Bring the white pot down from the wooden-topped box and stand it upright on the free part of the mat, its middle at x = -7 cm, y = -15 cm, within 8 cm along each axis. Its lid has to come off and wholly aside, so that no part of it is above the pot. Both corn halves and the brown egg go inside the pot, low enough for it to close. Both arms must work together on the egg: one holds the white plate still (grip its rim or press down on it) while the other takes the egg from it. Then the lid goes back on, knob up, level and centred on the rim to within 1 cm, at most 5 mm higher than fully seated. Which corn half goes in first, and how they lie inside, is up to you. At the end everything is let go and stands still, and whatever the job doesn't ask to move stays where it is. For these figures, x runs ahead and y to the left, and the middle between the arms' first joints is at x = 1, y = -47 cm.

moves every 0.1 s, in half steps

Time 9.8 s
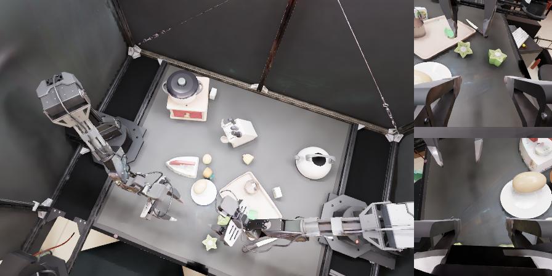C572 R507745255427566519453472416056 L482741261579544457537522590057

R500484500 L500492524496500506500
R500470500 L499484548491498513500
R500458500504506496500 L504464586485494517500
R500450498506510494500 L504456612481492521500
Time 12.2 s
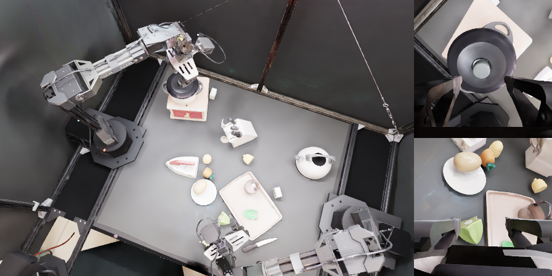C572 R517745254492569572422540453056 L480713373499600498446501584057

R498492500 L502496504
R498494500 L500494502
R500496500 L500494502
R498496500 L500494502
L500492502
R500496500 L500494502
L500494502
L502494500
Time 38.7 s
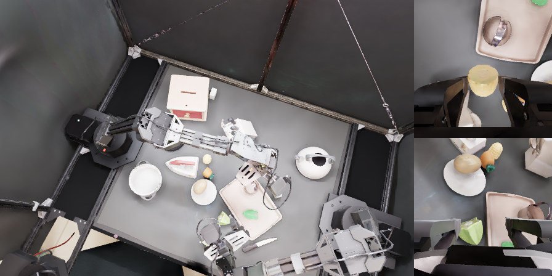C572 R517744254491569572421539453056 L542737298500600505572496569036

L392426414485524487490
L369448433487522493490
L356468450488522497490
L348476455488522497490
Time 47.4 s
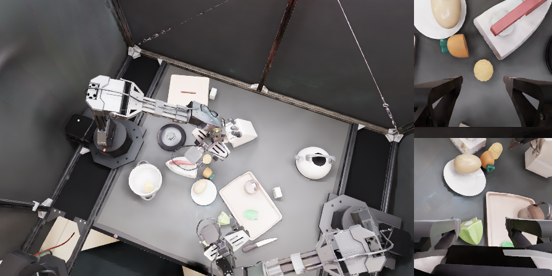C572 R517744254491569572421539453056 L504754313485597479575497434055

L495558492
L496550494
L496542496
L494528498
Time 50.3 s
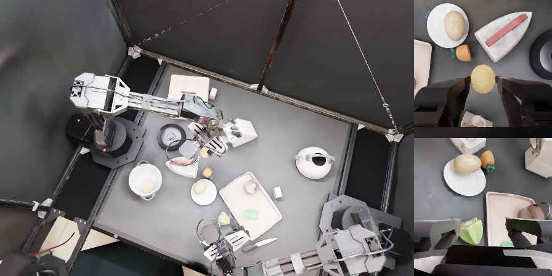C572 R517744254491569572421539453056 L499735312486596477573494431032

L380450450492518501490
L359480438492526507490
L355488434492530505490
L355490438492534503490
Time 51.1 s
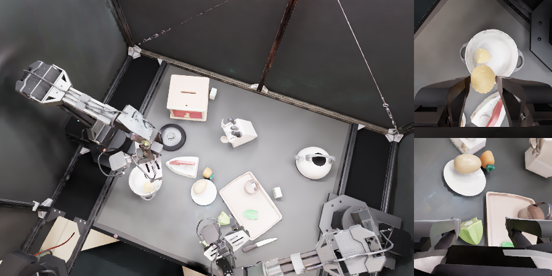C572 R517744254491569572421539453056 L454729292476594476541487410032

L420578470508530527490
L459586487510514521490
L484572495505506512490
L494544498
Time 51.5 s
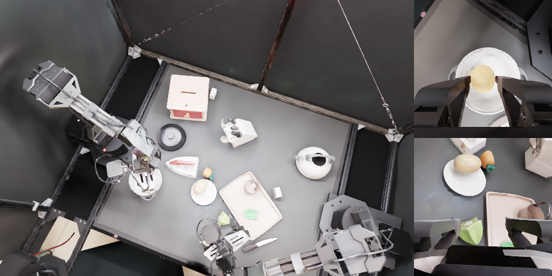C572 R517744254491569572421539453056 L444741288464591482530493405032

L496522500
L494510502
L496506502
L496506500
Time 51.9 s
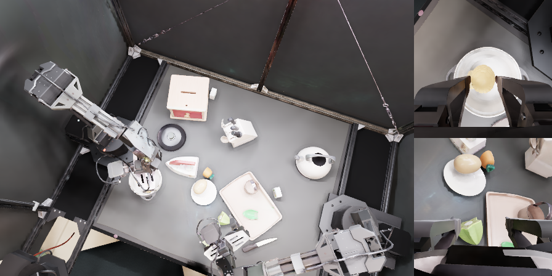C572 R517744254491569572421539453056 L444742288463591482530494405032

L496504502
L498502500
hold
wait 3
L494522498500500498490
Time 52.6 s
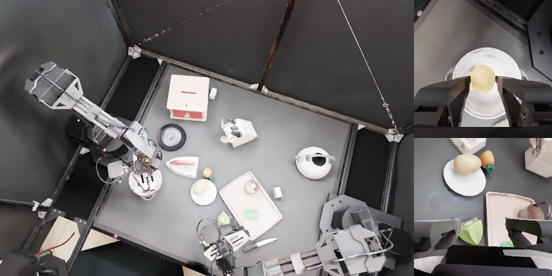C572 R517744254491569572421539453056 L443743288462591483530495405032

L488546497502500496490
L483562493504502496490
L481566491504502496490
L484556495
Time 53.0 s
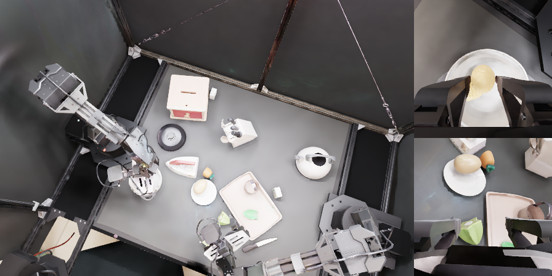C572 R517744254491569572421539453056 L441752287464592485529495404032

L488544495
L492538499
L492528497
L494516498
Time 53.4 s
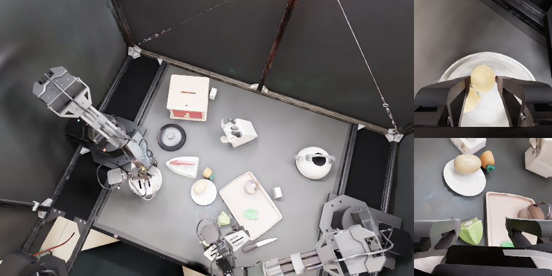C572 R517744254491569572421539453056 L439759287465592485529496404033

L498508500
L498504502
hold
hold
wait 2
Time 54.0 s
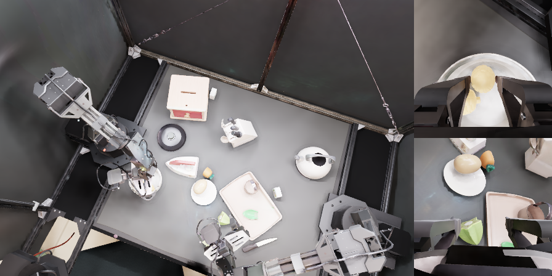C572 R517744254491569572421539453056 L438760287465592485529496404032

R500502502500500500460 L500500500500500500514
R500500500500500500460 L500500500500500500507
R500500502500500500460
R500500502500500500478
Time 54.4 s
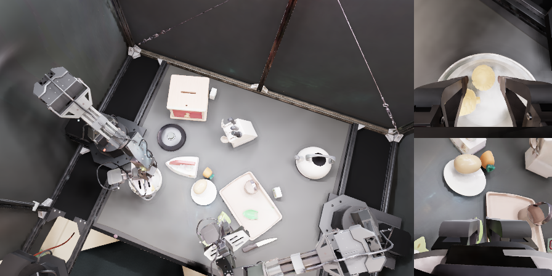C572 R517744254491569572421539453004 L438760287465592485529496404039

R495502510494496506494 L508474503
R489502521489492515500 L516446505
R485502537480488526500 L543412507502498502500
R482502551474486532500 L565390509508494503500
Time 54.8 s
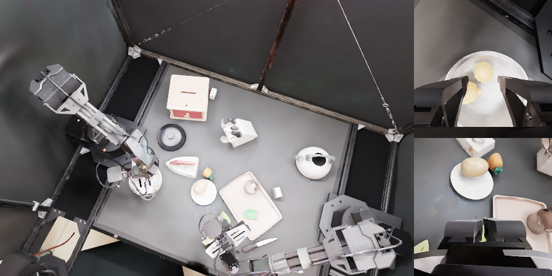C572 R515745257479573566421527445000 L441750287462592487528498404039

R478504558470486534500 L593414505522476470500
R478506560469488536500 L610442498531460436500
R478508556469490538500 L629468487528448418500
R480508554469490538500 L641478480522442416500
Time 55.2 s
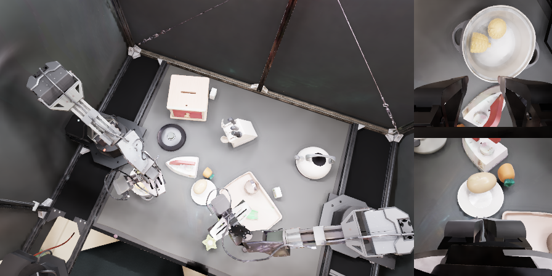C572 R510746267458576549423498437000 L460743288497600500555502416039

R477518548472492534500 L647484481508436421500
R477526544474494532500 L649486479499438424500
R478534530483496519500 L633504478490452439500
R481542519493498509500 L617518478486464451500
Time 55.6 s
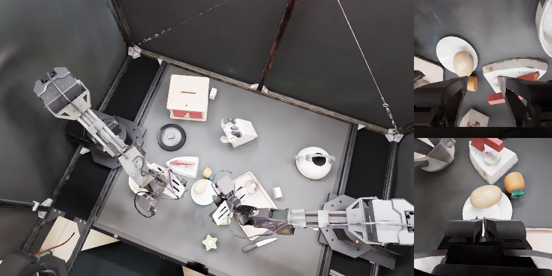C572 R506748274443573538427477436000 L483744286535593508578475443039

R488536507 L581528484490482471500
R496530500 L555532488495494484500
R500518502 L534518494497498492500
R500514502 L520504499
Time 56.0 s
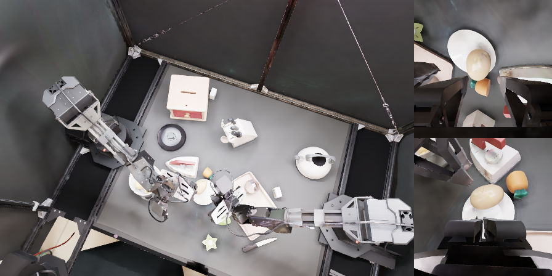C572 R505750274442572538427476435000 L491750285542590508578468447039

R502516502 L514492497
R502514502 L512492499
R502512502 L512490497
R500508502 L512492499
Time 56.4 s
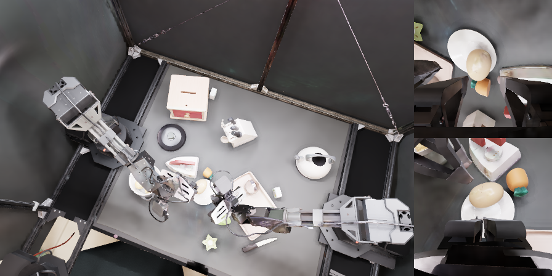C572 R505752274443573538427477435000 L491750285543590508578468447039

R500504502 L510490499
L506494498
L504494498
L504496500
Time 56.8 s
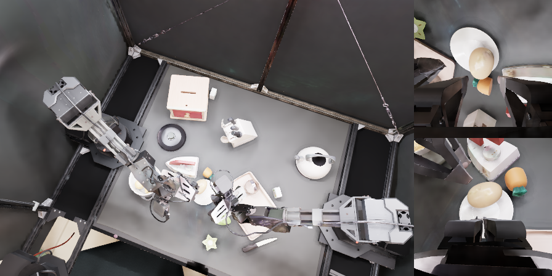C572 R505752274443573538427476436000 L492750285544590507578466448039

L502496500
hold
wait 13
R490526503 L508520497500500500518
R478550506 L514540497500500500518
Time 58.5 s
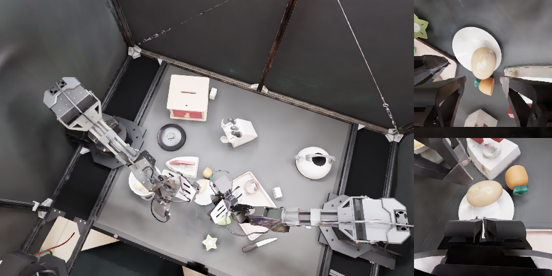C572 R504755274444573538427477436000 L493750284545589507578465448050

R473558508 L518552497500500502510
R473556508 L516556501
R482544507 L512548501
R488532505 L510540501
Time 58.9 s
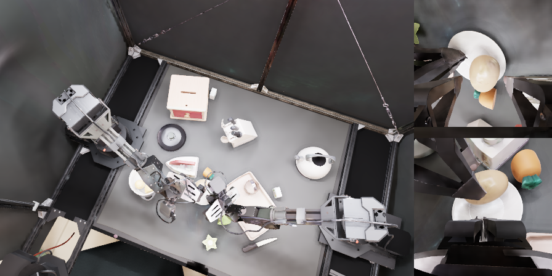C572 R501764275444574538427476436000 L496757284544589506578465448056

R496518504 L504526500
R502516502 L502514500
R506516502 L498508502
R506514502 L498508502
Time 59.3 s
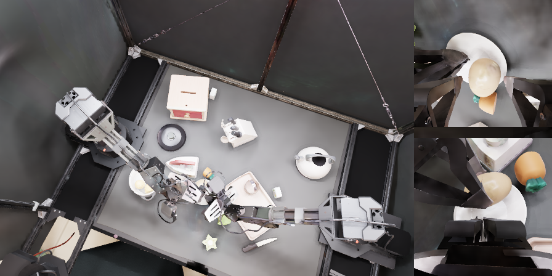C572 R499764276442572538428476435000 L497759284544589506578465448056

R506514502 L498506502
R506514502 L498508504
R506512500 L498506502
R508512501
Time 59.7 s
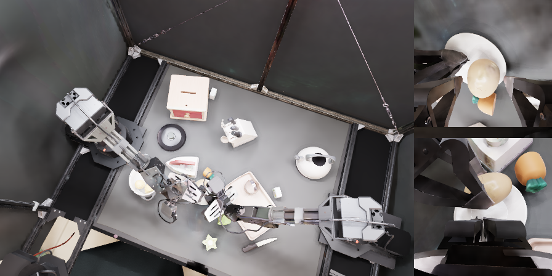C572 R499764276442572538428476435000 L497760284544590507578466448056

R508514501
R506512502
R508512501
R508514499
R506512502
R508512501 L498500500500500500477
R508514501 L498500500500500500477
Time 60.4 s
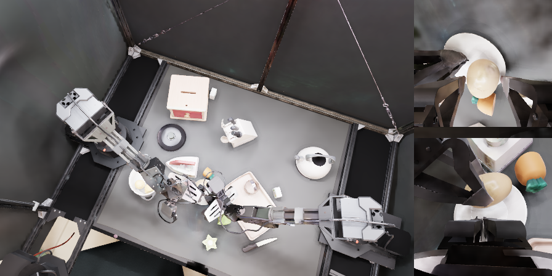C572 R499764276442572538428476435000 L497760284544590507578466448045

R506512502 L498500502500500500486
R506512502 L500500500500500500489
R508514501 L493472492502500500489
R508514501 L489444481502500500489
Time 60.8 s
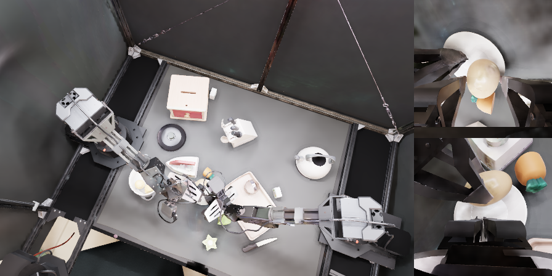C572 R499764276442572538428476435000 L497760284543590508579467448044

R508514501 L448416480506504506490
R508512501 L413402482511508511490
R508514501 L374418501518512521490
R508514501 L355438516520516525490
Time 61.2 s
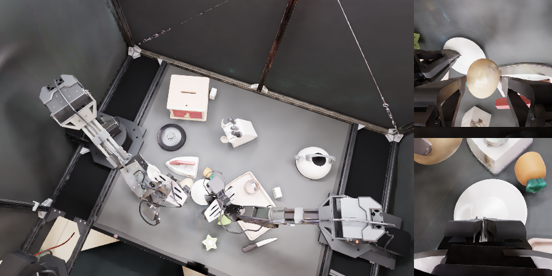C572 R499764276442572538428476435000 L481744283536592514579478442044

R506512502 L344452529522522528490
R506512502 L340460536524526532490
R518486499 L352478537527528534490
R530460494 L364496534529530534490
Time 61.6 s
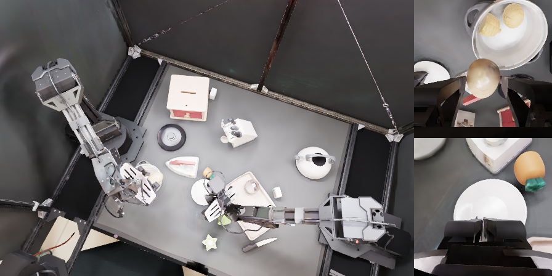C572 R501764276443573537427476436000 L455738288521595523571501429044

R522422496 L411524522518522521490
R504392496 L455544513507514508490
R490402497 L484536507500506502490
R478414498496502506500 L492522505
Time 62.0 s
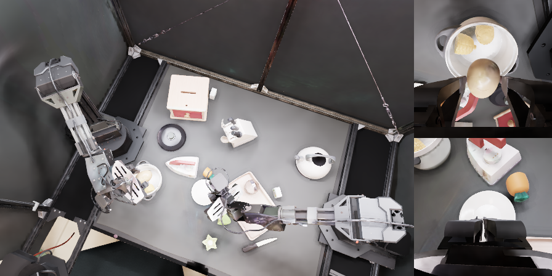C572 R503753276445574538426479436000 L447742290518595525565508424044

R480444497496500506500 L494510502
R486460499 L494506502
R492474499 L494506502
R492474501 L494506502
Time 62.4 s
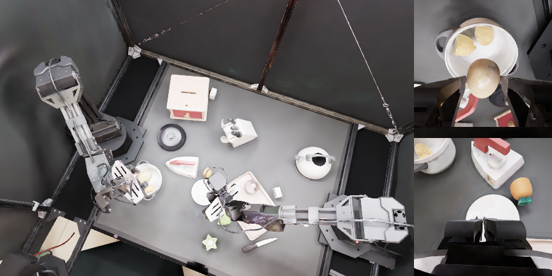C572 R501749276445575537426478436000 L446742290518595525565508424044

R494474502 L496506502
R494480500 L500502502
R498490500
R498494500
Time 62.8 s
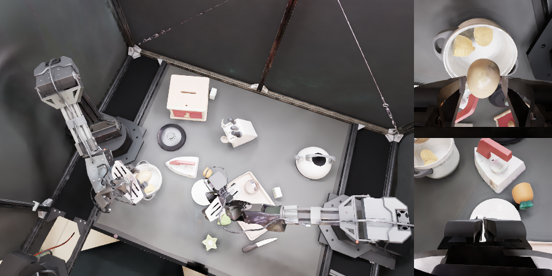C572 R500746276443574537427476436000 L446743290518595525564508424044

hold
hold
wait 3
L502522506
L507544510502500502490
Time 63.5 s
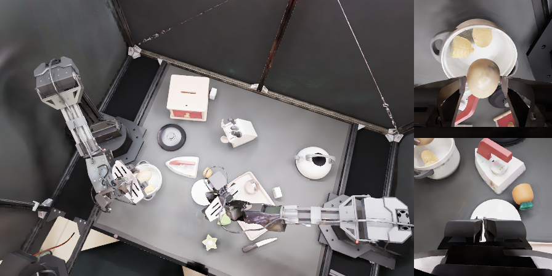C572 R500746276443573537427476436000 L446745291517595526564509424044

L509558511504502502490
L511562513504500502490
L509554511
L509542507
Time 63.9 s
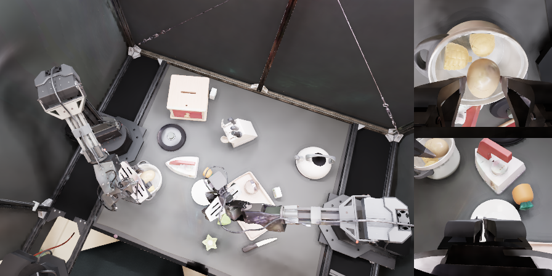C572 R500746276443573537427476436000 L447754293516595528563512423044

L506532506
L504526506
L502516506
L502506502
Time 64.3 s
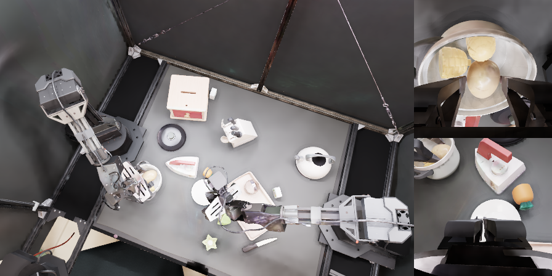C572 R500746276443573537427476436000 L448759294517595528563512423044

hold
hold
hold
R500500500500500500540 L500500500500500500514
R500500500500500500540 L500500500500500500507
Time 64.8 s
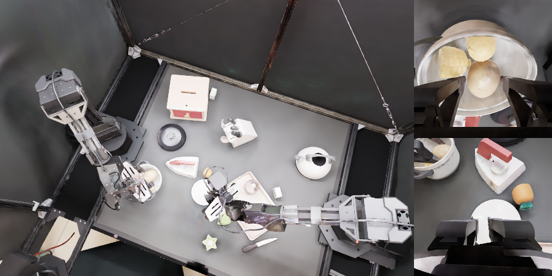C572 R500746276443573537427476436021 L448759294517594528563512423049

R500502500500500498540
R500502500500500498525
R498500500500502500512 L498470494
L495442488498500498500
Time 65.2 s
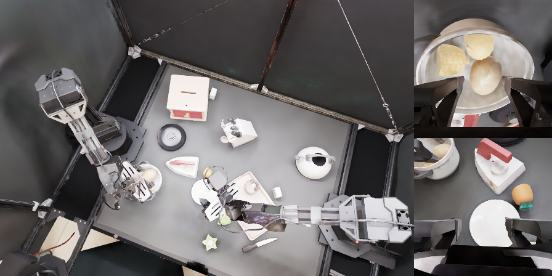C572 R500746276443573537427476436056 L448757294516594529564512424051

L495408492500486498500
L500390498500474500500
L509418517485438491500
L519452535470408480500
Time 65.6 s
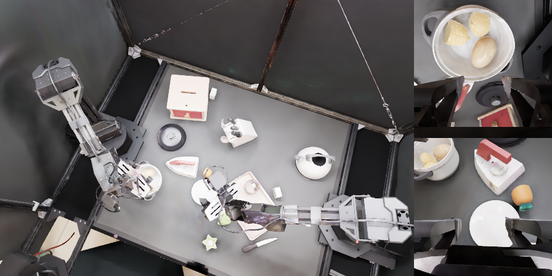C572 R500746276444573538427476436056 L448743295512595529582506443051

R502504498 L525480546466392476500
R500504498 L528494556468388478500
R500504498 L528504560472386480500
R500504496 L528506560475386482500
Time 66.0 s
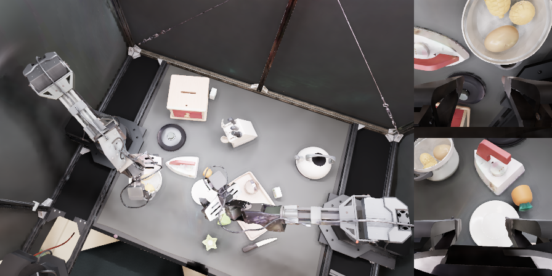C572 R500745276443573538427476436056 L453741305510598519599488512051

R500504498 L528506558477384484500
R500504496 L528506560479384483500
L528506560481384483500
L530504560481384483500
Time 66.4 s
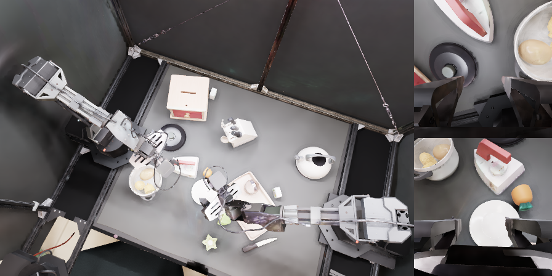C572 R500746276444573538427476436056 L458743316508599513561485577051

L530506560483384485500
L530506560483384485500
L530506560483384485500
L531508562485384487500
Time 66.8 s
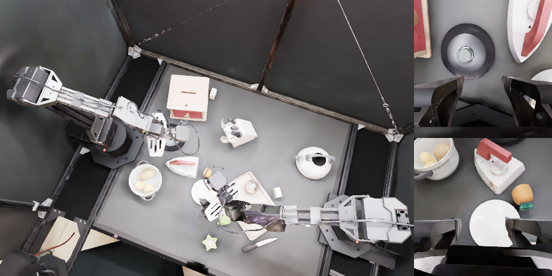C572 R500746276444573538427477436056 L463743325509599509499491600051

L528522558487394489500
L528534552487406489500
L521546535493444492500
L514552521498474496500
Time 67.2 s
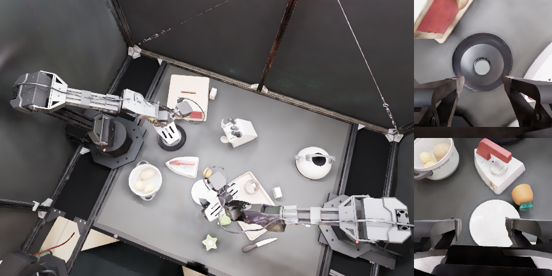C572 R500746276444573538427477436056 L467750335510599508442500581051

L506534506
L504516504
L502506502
hold
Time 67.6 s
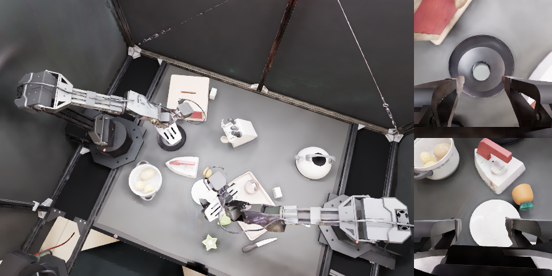C572 R500746276444573538427477436056 L468753335511599508441500580051

hold
hold
hold
hold
L500518502500500500506
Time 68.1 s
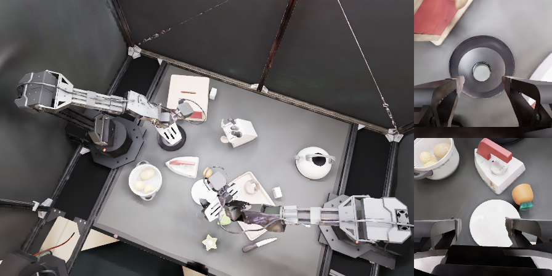C572 R500746276444573538427477436056 L468754336510599508441500581051

L500538502500502500506
L502542502
L502538502
L500522500
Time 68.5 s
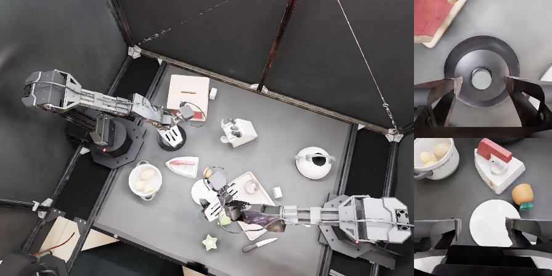C572 R500746276444573538427477436056 L468760336511599508441500581056

L500510500
hold
hold
hold
hold
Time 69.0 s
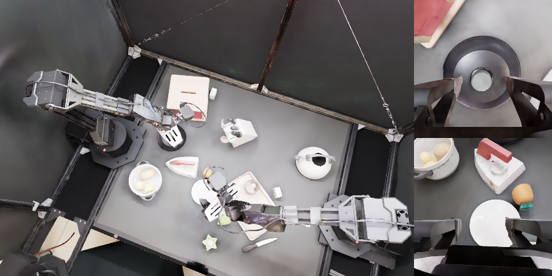C572 R500746276444573538427477436056 L468761336511599508441500581056

L498500500500500500460
L498500500500500500460
L500500500500500500472
L500498500500500500490
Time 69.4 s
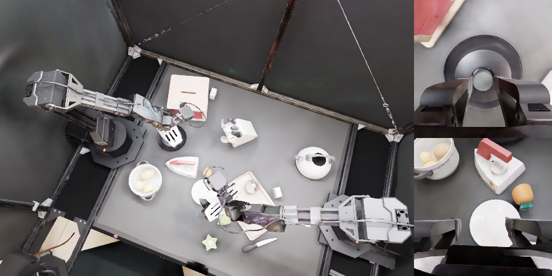C572 R500746276444573538427477436056 L468761336510599508441500581026

L500500500500498500490
L500500500500500500490
L500472500
L500444500
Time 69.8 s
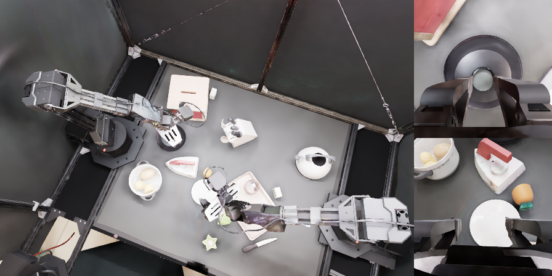C572 R500746276444573538427477436056 L467759336510599508441499581026

L504400500
L508370499
L496362472500522496490
L482368445500546498490
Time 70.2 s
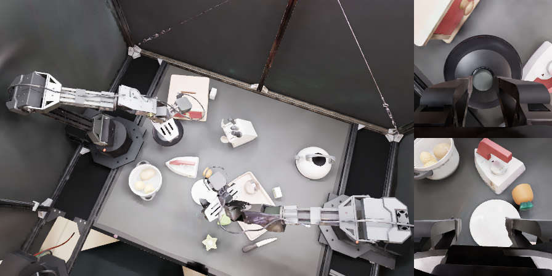C572 R500746276444573538427477436056 L466739334510599507446499584026

L465404402500564498490
L455440377498572498490
L448466365498576498490
L446474366498574498490
